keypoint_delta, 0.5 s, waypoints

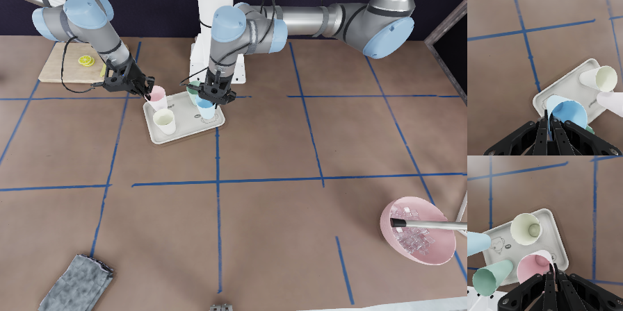R -303 608 512, 14 99 0, -99 14 -5, 6. L -40 586 466, -14 99 3, -97 -14 20, 6. Camera 704, 4 91 41, 100 -5 0

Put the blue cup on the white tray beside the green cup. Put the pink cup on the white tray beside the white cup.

R500502500493501501504499501 L486523510507501500495499502
